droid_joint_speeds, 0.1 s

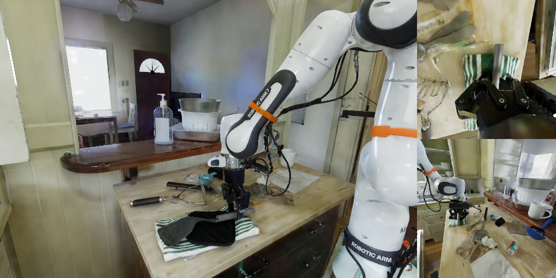R joints 12 -2 -1 -153 10 143 -69, 367 89 47, -17 7 -98, -93 32 18, 46. Camera 16 638 488, 64 -72 -26, -74 -67 3

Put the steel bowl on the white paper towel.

[-0.04, -0.45, -0.02, 0.11, -0.13, -0.56, 0.10, 0.45]
